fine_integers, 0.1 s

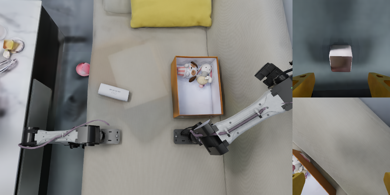R 176 -462 752, 40 -37 -84, -68 -73 0, 94. L -10 339 59, -1 -25 -97, 100 -6 0, 62. Camera -54 2 1478, 23 0 -97, 0 -100 0
17599,-46189,75214,26293,-10299,7811,9398,-964,33941,5880,21549,20189,-2697,6239

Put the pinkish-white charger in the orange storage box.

17596,-46168,75200,26316,-10280,7812,9400,-1090,33810,4364,21645,20166,-2642,6200
